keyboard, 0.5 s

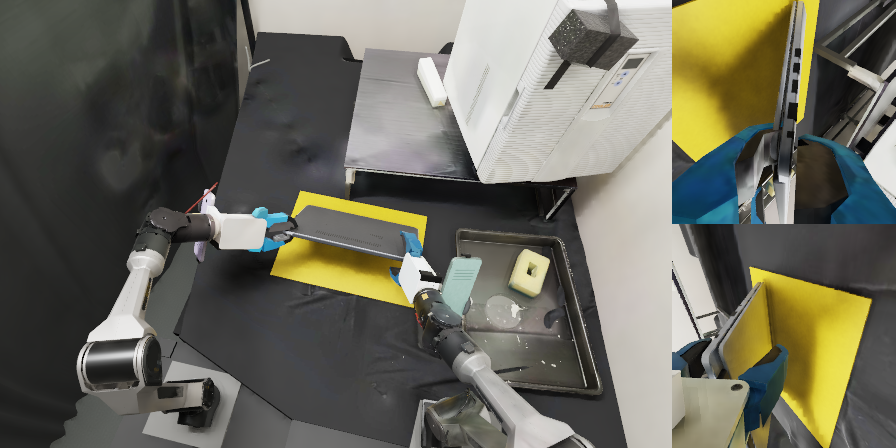R 164 853 450, -4 63 78, -17 77 -62, 77. L -98 827 495, 70 58 42, 18 -71 69, 12. Camera 969, 1 85 53, 100 -1 0

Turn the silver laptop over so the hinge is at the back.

R> x39 L> x12
